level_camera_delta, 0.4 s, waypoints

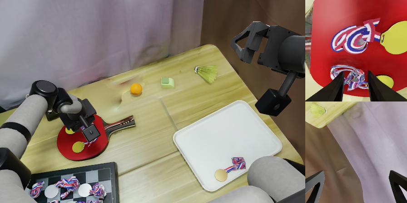R 198 376 367, -34 61 71, -90 -43 -6, 89. L -236 797 415, -1 100 0, -80 0 -60, 33. Camera 825, 0 84 54, 100 0 0

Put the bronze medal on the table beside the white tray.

L517475495500500499501
